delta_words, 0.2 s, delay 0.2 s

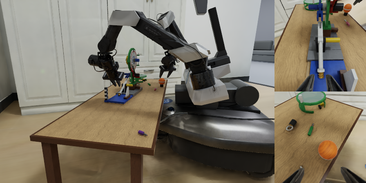R 193 210 1247, -24 86 46, 90 1 44, 61. L -113 211 971, 20 79 58, 95 -1 -31, 20. Camera 600, 0 25 97, 100 0 0

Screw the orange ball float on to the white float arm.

R right 10 away 10 tipnear 1 cw 3 open 1 L right 0 open 1
